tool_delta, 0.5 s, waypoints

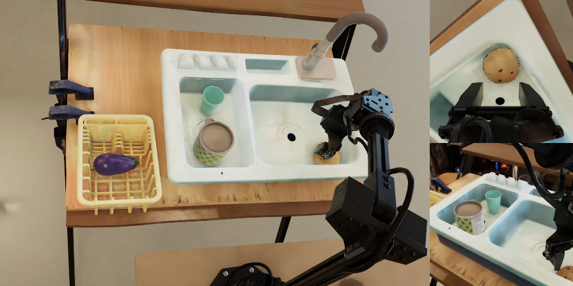R 396 679 324, 0 100 0, -48 0 -88, 49. Camera 757, 23 89 39, 97 -25 0

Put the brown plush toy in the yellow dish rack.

R500501538498500502501
